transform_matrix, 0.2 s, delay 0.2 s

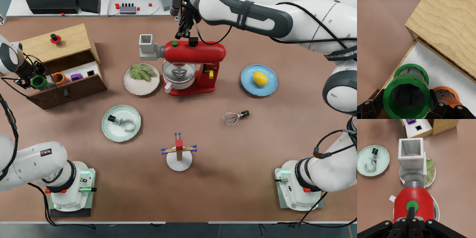R 519 26 367, 1 42 -91, 100 -4 -1, 0. L 458 737 113, 0 1 -100, 82 -57 0, 71. Camera -106 22 1058, 36 1 -93, 0 -100 -1
right matrix: 0.035 0.999 0.011 0.519 0.906 -0.037 0.421 0.026 0.421 -0.005 -0.907 0.367; gripper: 0.000
left matrix: 0.568 0.823 0.001 0.458 0.823 -0.568 0.009 0.737 0.008 -0.005 -1.000 0.113; gripper: 0.071

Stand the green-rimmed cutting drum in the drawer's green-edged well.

right matrix: 0.033 0.999 0.010 0.518 0.906 -0.034 0.422 0.026 0.422 -0.005 -0.906 0.366
left matrix: 0.567 0.824 0.000 0.456 0.824 -0.567 0.007 0.735 0.005 -0.004 -1.000 0.087; gripper: 0.030
